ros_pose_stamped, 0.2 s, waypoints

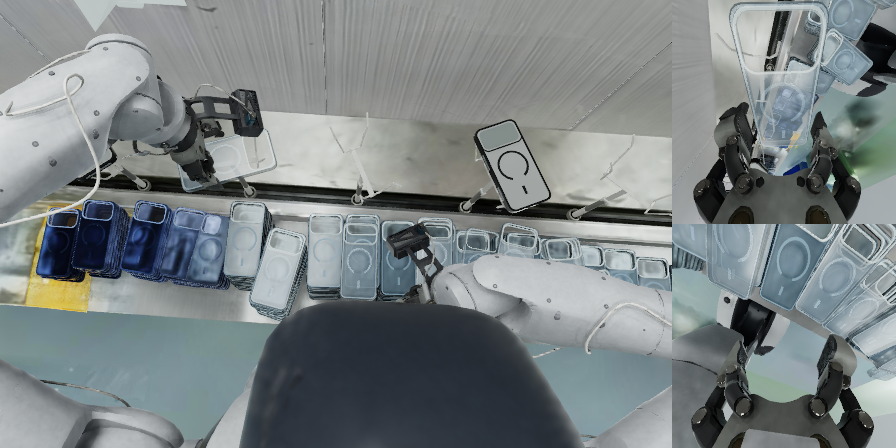R 252 -134 239, 5 12 -99, 49 -87 -8, 101. L 432 256 368, 3 -14 -99, -95 -32 1, 80. Camera 179 25 1066, 23 2 -97, 8 -100 0
right_pose: {position: {x: 0.2520, y: -0.1337, z: 0.2389}, orientation: {x: -0.966, y: -0.250, z: -0.042, w: 0.053}}
right_gripper: {position: 0.1008}
left_pose: {position: {x: 0.4318, y: 0.2564, z: 0.3682}, orientation: {x: 0.811, y: -0.580, z: 0.056, w: 0.049}}
left_gripper: {position: 0.0799}

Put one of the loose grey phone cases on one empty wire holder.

right_pose: {position: {x: 0.2416, y: -0.0041, z: 0.2289}, orientation: {x: -0.991, y: -0.135, z: -0.005, w: 0.011}}
right_gripper: {position: 0.0998}
left_pose: {position: {x: 0.4759, y: 0.2821, z: 0.3602}, orientation: {x: 0.777, y: -0.626, z: 0.046, w: 0.056}}
left_gripper: {position: 0.0698}
